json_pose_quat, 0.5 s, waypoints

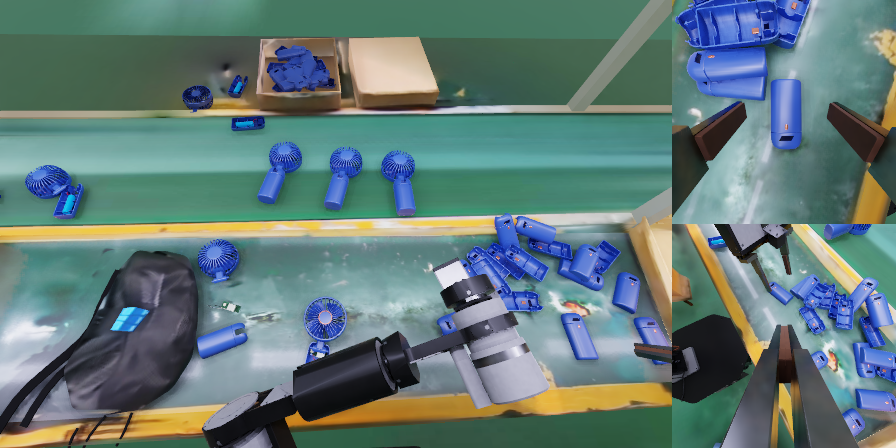R 371 -295 195, 32 56 -77, 87 -50 0, 0. L 459 -112 61, 12 -41 -91, -95 -30 1, 74. Camera 322 163 659, 50 -3 -87, -3 -100 2
{"right": {"position": [0.371, -0.295, 0.195], "rotation": [0.170, -0.814, -0.471, -0.295], "gripper": 0.000}, "left": {"position": [0.459, -0.112, 0.061], "rotation": [0.131, 0.788, -0.576, 0.173], "gripper": 0.074}}

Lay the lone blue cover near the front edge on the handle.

{"right": {"position": [0.371, -0.296, 0.195], "rotation": [0.172, -0.814, -0.470, -0.295]}, "left": {"position": [0.459, -0.112, 0.038], "rotation": [0.132, 0.787, -0.576, 0.174], "gripper": 0.058}}
